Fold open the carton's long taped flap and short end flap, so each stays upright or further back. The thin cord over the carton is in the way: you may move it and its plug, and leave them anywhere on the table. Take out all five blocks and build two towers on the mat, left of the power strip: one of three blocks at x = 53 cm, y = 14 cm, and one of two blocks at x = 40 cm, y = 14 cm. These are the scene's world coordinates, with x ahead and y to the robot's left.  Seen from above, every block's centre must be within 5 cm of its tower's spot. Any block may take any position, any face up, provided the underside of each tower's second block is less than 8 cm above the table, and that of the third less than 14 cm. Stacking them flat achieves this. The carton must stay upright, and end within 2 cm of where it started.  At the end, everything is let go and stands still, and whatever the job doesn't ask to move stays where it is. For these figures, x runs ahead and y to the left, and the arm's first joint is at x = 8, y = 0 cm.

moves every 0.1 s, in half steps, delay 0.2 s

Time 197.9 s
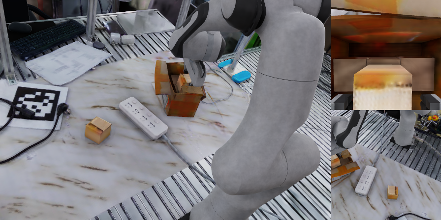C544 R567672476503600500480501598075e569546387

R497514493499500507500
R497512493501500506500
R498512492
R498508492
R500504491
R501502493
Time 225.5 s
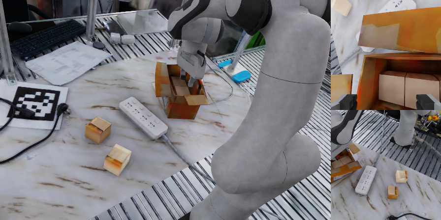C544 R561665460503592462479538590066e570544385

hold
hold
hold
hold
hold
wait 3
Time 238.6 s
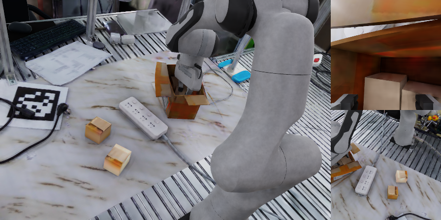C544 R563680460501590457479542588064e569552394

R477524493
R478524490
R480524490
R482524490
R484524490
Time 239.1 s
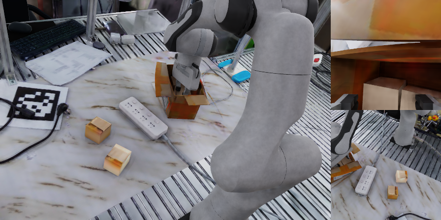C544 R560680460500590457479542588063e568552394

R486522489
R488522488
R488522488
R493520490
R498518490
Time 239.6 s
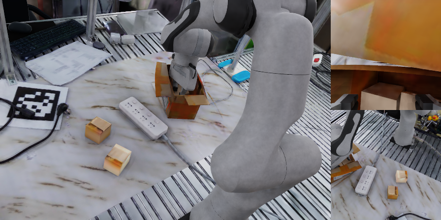C544 R557681460499590457478542588063e567553394

R502516490
R505516491
R507516490
R507516490
R507516490
R507514490
R507514492
R507514492
R507514492
R507514492
R507514492
R507514490
R507512490
R505510491
R505510491
R504508489
R504506489
R504506489
R505506491
R505506491
R505506491
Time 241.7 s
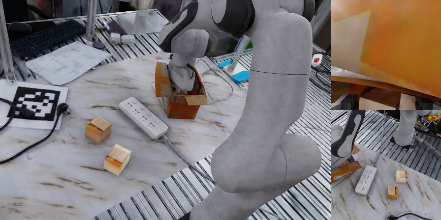C544 R555681459500590457479542588063e567553394

R505506491
R507506490
R507504492
R507504492
R509504491
R510504493
R510504493
R510504493
R510504493
R507504492
R507504492
R507504492
R505504491
R505504491
R506504493
R507502492
R507502492
R507502492
R507502492
R507502492
R507502492
R507502492
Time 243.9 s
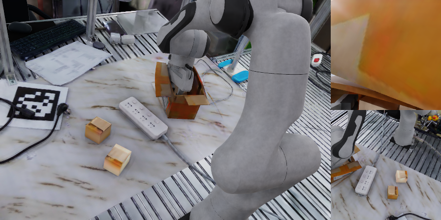C544 R555682459501590457479542588063e566553394

R507502492
R507502492
R507502492
R507502492
R510502493
R513502494
R515502495
R520502495
R522504496
R525504497
R528504498
R530504499
R532504498
R532504498
R528504498
R525506497
R522506496
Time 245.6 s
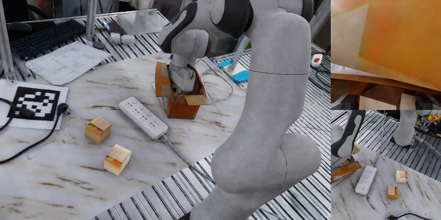C544 R556681459501591458480542589063e566553394

R522506496
R520506495
R520506495
R520506495
R520506495
R520506495
R518506496
R518506496
R518506496
R518506496
R518504496
R521504497
R522504496
R525504497
R528504498
R527504496
R525504497
R525504497
R525504497
R525506497
R522506496
R522506496
R522506496
R522506496
R521506497
R521506497
R521504497
R521504497
R521504497
R521504497
R521504497
R521504497
R518500496
R516494497
R514490496498496505500
R512484497498496505500
R509480496498496505500
R507474497498496505500
R505464496498496505500
R500452496499496507500
R499438498500496504500
R497422499502496504500
R503416512516496497500
R507412525531496490500
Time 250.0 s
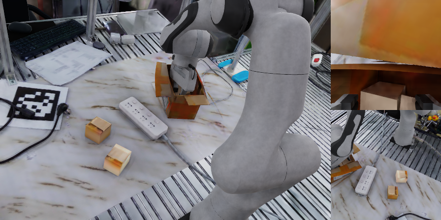C544 R558681460501591457481542589063e566552393

R519424535542498491500
R521440532544498495500
R522452525539496499500
R524460520531496501500
R519462518525494502500
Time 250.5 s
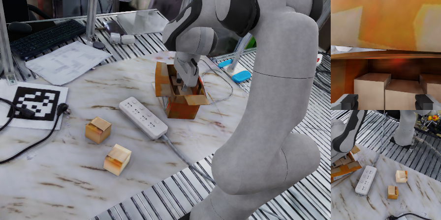C544 R560675467503597477483523596063e567548389

R514462516521494502500
R512460516519492502500
R511460515520492504500
R513460514518492505500
R512460512518492505500
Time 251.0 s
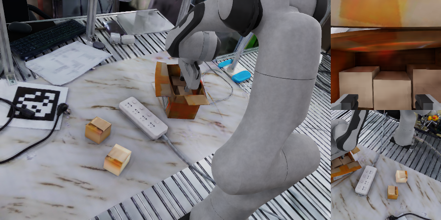C544 R563676471503599489484511598063e568547388

R508458507513492505500
R503456503509492505500
R497456499504492505500
R497454499504492505500
R497454499504492505500
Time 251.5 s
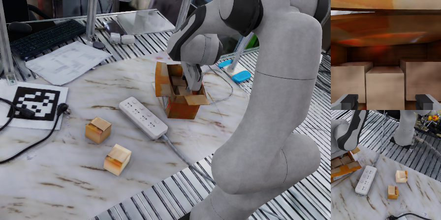C544 R565677472503600495484505599063e568547388

R497454499504492505500
R497458497504494505500
R497466497502496504500
R497478497
R498492496
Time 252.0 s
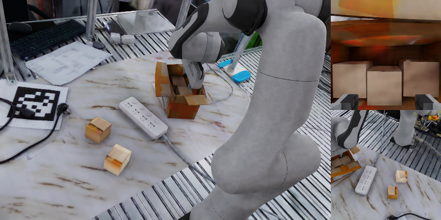C544 R565672473501600497481503598063e569545386

hold
R500508500
R502508504
R501508506
R501508506
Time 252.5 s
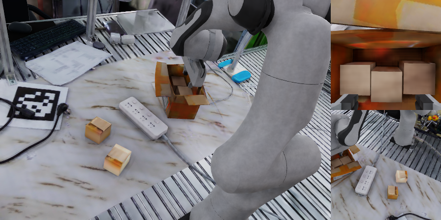C544 R565670471500600497480503598063e571543384

R500506509
R500506509
R500506509
R500506509
R500506509
R500504509
R501502506
hold
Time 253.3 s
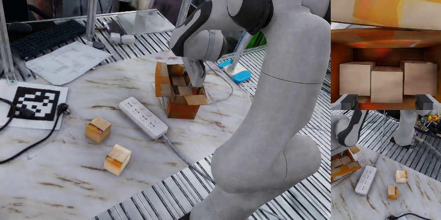C544 R565671472501600496480504598063e571544385

hold
hold
hold
hold
R492492477485500496500
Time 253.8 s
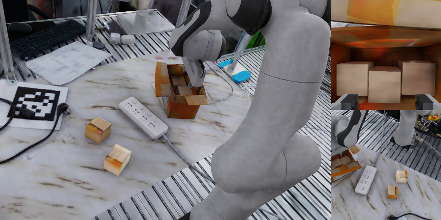C544 R565672473501600496481504598063e570544385

R483486457468500493500
R474482444456500491500
R468478440453498493500
R475496450454498501500
R486516460459498510500
R494528478470498512500
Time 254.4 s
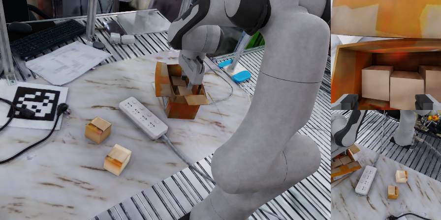C544 R562669463505595471481530594063e570545386

R498538492481498511500
R500540500488498512500
R493530503492498512500
R491522504496500511500
R491518504498500510500
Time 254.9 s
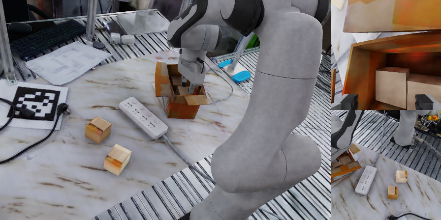C544 R565674459506591458482542589063e569548390

R490514502500500509500
R490514502500500509500
R491518504500498509500
R486518504501498513500
R484520503500498515500
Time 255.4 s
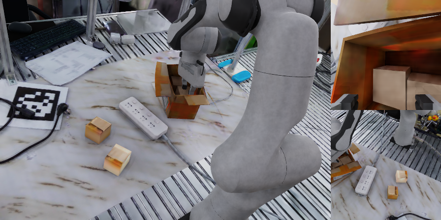C544 R566676460506590457482543588063e569550392

R484516503500498515500
R483514506502500514500
R483510506502500514500
R483508506502500514500
R483508506501500513500
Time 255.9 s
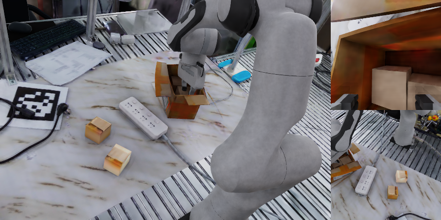C544 R566677459505590456482544588063e569551392

R483508506503498512500
R487508506502498510500
R491506504503498507500
R495504503
hold
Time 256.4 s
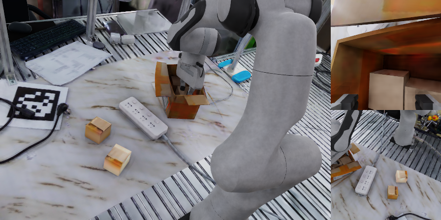C544 R564678460501590457479542588063e569551393

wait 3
R501504497
R501508497
R501512497
R501516497
R501518497
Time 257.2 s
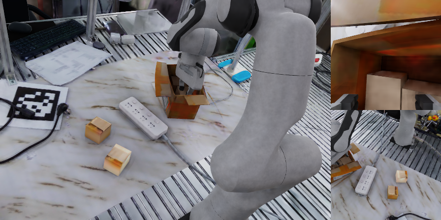C544 R564679460500591458479541588063e569551393

R499518498
R499518498
R499520498
R499520498
R499520498
R499520498
R499520498
R499520498
R499520498
R499520498
R499520498
R499520498
R499520498
R499520498
R499520498
R499520498
R497520497
R494520496
R491520495
R487520495
R484520494
R481520493
R479520492
R476520491
R474520492
R473520490
